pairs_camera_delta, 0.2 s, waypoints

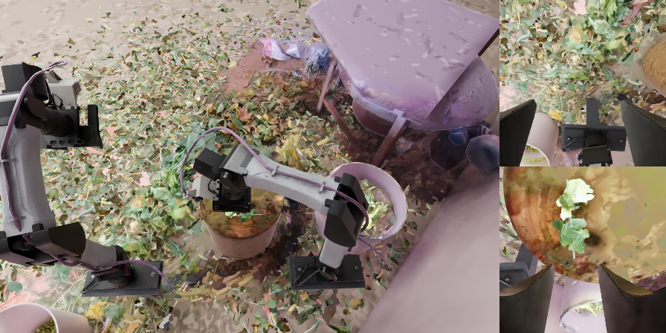R -21 110 839, -12 46 88, 0 -89 46, 44. L -433 -58 739, -5 1 100, 100 -4 5, 87. Camera 1218, 2 -50 -86

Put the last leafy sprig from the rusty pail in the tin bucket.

R: position x=-3 y=+7 z=+7 rotation rx=-2.2 ry=+0.1 rz=-1.7 grip=-1 | L: position x=+0 y=+0 z=+0 rotation rx=+0.1 ry=+0.0 rz=+0.0
